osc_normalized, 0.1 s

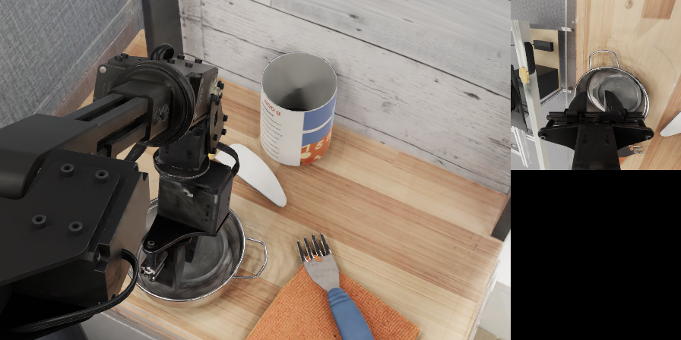R 230 70 34, -33 -4 -94, 94 11 -33, 23. Camera 13 -119 600, 47 26 -84, 48 -88 0

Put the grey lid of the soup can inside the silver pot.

[-0.010, -0.001, 0.081, 0.000, 0.007, 0.003, 0.04]
